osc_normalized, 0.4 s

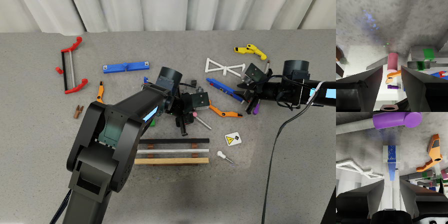R 493 -237 52, 46 59 -66, -78 63 1, 27. L 426 -72 32, 3 -59 -80, 100 3 2, 26. Camera 148 36 761, 37 -4 -93, -9 -100 0

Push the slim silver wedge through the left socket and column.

[0.000, 0.000, 0.000, 0.000, 0.000, 0.000, 0.37, 0.000, -0.012, -0.044, 0.000, 0.000, 0.000, 1.00]
